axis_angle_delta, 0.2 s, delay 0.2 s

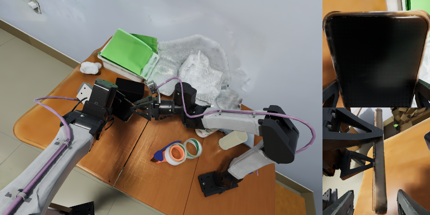R 310 44 172, 25 92 -29, 71 -38 -59, 46. L 341 131 165, 67 -33 -66, 46 -52 72, 79. Camera 12 201 711, 44 -39 -81, -24 -92 32

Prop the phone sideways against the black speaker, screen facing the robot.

right position: 0.8 0.6 0.4; rotation: 0.49 -0.77 -0.41 1.5; gripper: 4.5
left position: 0.9 -0.5 2.3; rotation: -0.47 -0.88 0.04 5.6; gripper: 5.3
